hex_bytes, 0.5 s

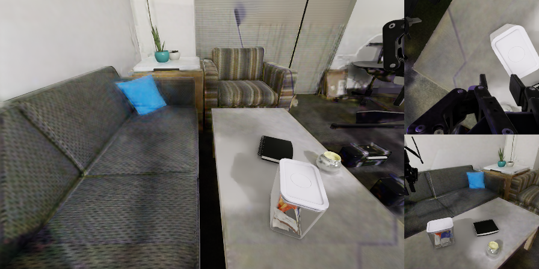R 284 79 197, 6 100 0, -56 3 83, 34. Camera 508, -1 55 84, 100 1 0

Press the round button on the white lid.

7AF93CA447FE82FAFEBF0
